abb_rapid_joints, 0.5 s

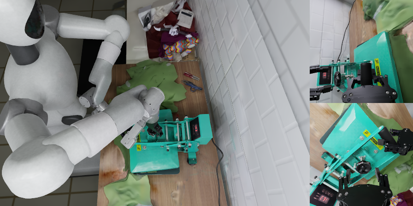R joints 132 35 -138 -96 -75 -68 -17, 415 -207 247, 1 0 -100, -73 68 -1, 65. L joints -75 2 113 -112 -55 53 48, 317 -206 165, 63 -62 -47, -59 2 -81, 28. Camera 401 -495 1054, 4 45 -89, 100 -9 0
T_ROB_R: MoveAbsJ [132.3,35.1,-138.5,-96.5,-74.7,-67.9,-16.8], vmax, fine, tool0;
T_ROB_R: g_MoveTo 64.9;
T_ROB_L: MoveAbsJ [-74.7,1.8,113.2,-112.0,-55.0,53.0,48.5], vmax, fine, tool0;
T_ROB_L: g_MoveTo 28.5;

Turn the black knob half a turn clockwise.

T_ROB_R: MoveAbsJ [131.9,35.4,-138.0,-96.8,-77.6,-67.5,-19.1], vmax, fine, tool0;
T_ROB_R: g_MoveTo 65.9;
T_ROB_L: MoveAbsJ [-74.6,2.0,113.9,-111.2,-54.9,52.7,48.5], vmax, fine, tool0;
T_ROB_L: g_MoveTo 27.3;
